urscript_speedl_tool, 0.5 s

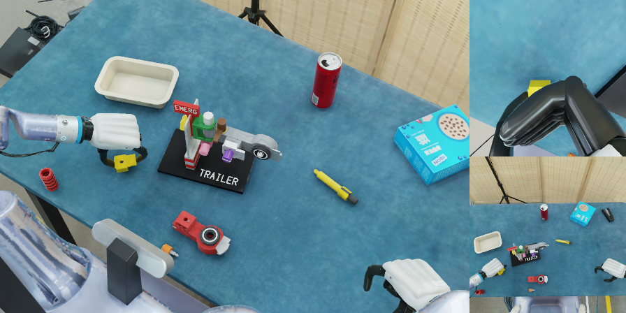R 247 1005 351, -69 71 -14, -21 -2 98, 51, tips -26 88 121, -43 127 141, -31 76 72, -48 78 65, -63 79 55. L -249 1108 719, 5 97 -25, 98 0 20, 47, tips 12 89 122, 31 126 141, 28 79 84, 44 75 72, 59 76 62. Camera 1135, 0 83 55, 100 0 0

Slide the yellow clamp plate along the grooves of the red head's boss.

speedl(in_tool([0.000, 0.000, 0.000, 0.00, 0.00, 0.00]), a=5) # right
rq_move(113) # right
set_thumb([0.000, 0.000, 0.000]) # right
set_index([0.000, 0.000, 0.000]) # right
set_middle([0.000, 0.000, 0.000]) # right
set_ring([0.000, 0.000, 0.000]) # right
set_little([0.000, 0.000, 0.000]) # right
speedl(in_tool([0.005, 0.000, 0.021, 0.01, -0.02, -0.04]), a=5) # left
rq_move(254) # left
set_thumb([0.000, 0.000, 0.000]) # left
set_index([0.000, 0.000, 0.000]) # left
set_middle([0.000, 0.000, 0.000]) # left
set_ring([0.000, 0.000, 0.000]) # left
set_little([0.000, 0.000, 0.000]) # left
